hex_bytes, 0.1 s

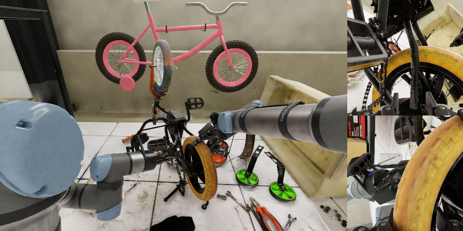R 92 440 578, -84 43 -32, 40 90 15, 54. L 0 489 587, 73 35 59, 62 -69 -36, 39. Camera 705, 0 45 89, 100 0 0

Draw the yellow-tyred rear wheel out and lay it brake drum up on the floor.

800800800800800800D6F8027FE82B8008008008DE
